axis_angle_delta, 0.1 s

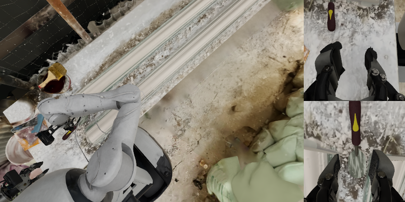R 321 -57 90, -3 42 -91, 100 9 1, 51. L 226 153 122, 5 -81 -58, -100 -5 -1, 37. Camera 31 -435 859, 11 -9 -99, -67 -75 0

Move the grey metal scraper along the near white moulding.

right position: -0.1 0.4 -0.3; rotation: -0.44 0.27 0.85 1.3; gripper: 5.0
left position: -0.6 -0.1 -0.5; rotation: 0.26 0.37 -0.89 1.7; gripper: 3.6
